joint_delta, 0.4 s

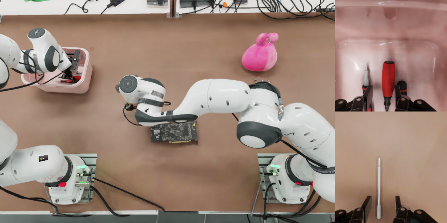R joints 59 60 12 -62 -22 125 46, 330 193 48, 12 3 -99, 51 -86 4, 39. L joints 11 23 -5 -130 5 154 96, 524 586 35, -1 0 -100, -100 8 1, 36. Camera -44 38 1051, 32 1 -95, 0 -100 -1

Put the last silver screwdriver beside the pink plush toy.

R497562513560514499478500 L513424484496487429510501
